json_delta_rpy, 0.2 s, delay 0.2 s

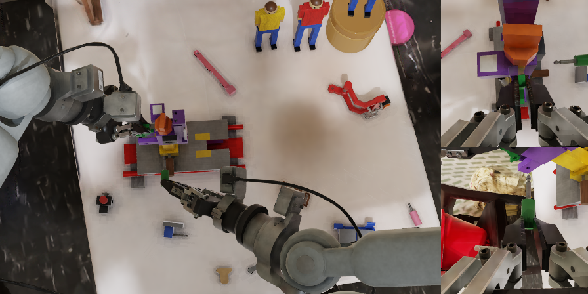R 354 61 163, 63 62 -47, -7 -56 -83, 12. L 451 74 192, -10 -48 -87, -98 20 0, 6. Camera 107 33 1359, 23 -6 -97, -25 -97 0

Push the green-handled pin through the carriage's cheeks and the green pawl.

{"right": {"position": {"x": 6.7, "y": 6.7, "z": -5.1}, "grip": 0.00}, "left": {"position": {"x": 0.5, "y": 0.0, "z": 0.2}, "rotation": {"roll": -0.2, "pitch": 0.1, "yaw": 0.1}, "grip": 0.00}}
